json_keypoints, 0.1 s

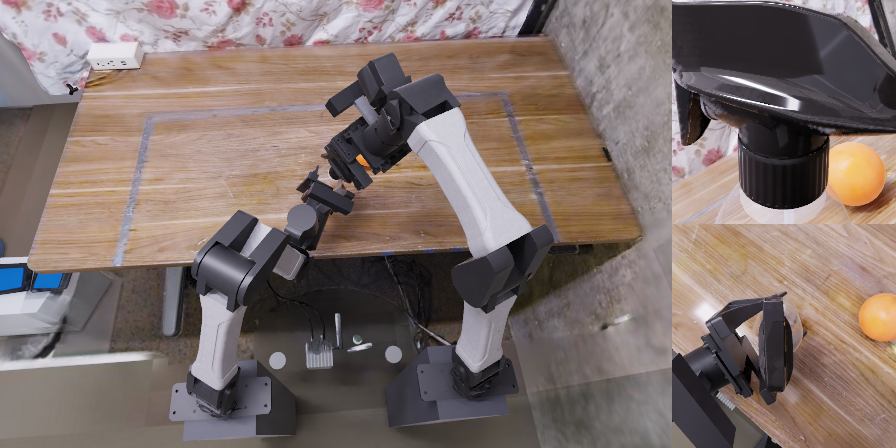R 354 -79 236, 33 29 -90, 63 -78 -2, 73. L 463 6 85, 91 -40 9, -33 -85 -41, 58. Camera -82 22 873, 47 -3 -88, -7 -100 0
{"right": {"points": [315.1, -113.4, 343.8, 324.7, -42.4, 236.9, 383.6, -114.7, 234.8]}, "left": {"points": [354.0, 53.8, 74.0, 450.5, -27.3, 68.6, 476.4, 39.2, 100.8]}}

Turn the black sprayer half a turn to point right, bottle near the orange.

{"right": {"points": [322.4, -106.8, 339.6, 334.5, -34.6, 233.7, 393.6, -106.8, 232.3]}, "left": {"points": [356.1, 52.6, 74.2, 454.3, -26.3, 71.1, 478.0, 39.4, 103.4]}}
